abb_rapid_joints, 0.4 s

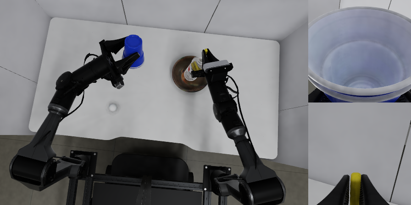R joints 14 92 -57 1 -18 -2, 467 -157 297, 93 30 -19, 31 -95 1, 8. L joints -9 89 -66 61 -58 110, 400 93 433, 55 -81 23, 84 51 -21, 55. Camera 155 -1 1017, 16 2 -99, 11 -99 0
T_ROB_R: MoveAbsJ [13.5,91.7,-57.2,0.9,-18.0,-2.1], vmax, fine, tool0;
T_ROB_R: g_MoveTo 8.4;
T_ROB_L: MoveAbsJ [-8.5,89.0,-66.2,60.6,-57.5,110.3], vmax, fine, tool0;
T_ROB_L: g_MoveTo 55.3;

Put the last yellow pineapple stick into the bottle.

T_ROB_R: MoveAbsJ [13.4,96.2,-47.1,0.6,-42.9,-1.7], vmax, fine, tool0;
T_ROB_R: g_MoveTo 2.2;
T_ROB_L: g_MoveTo 53.9;
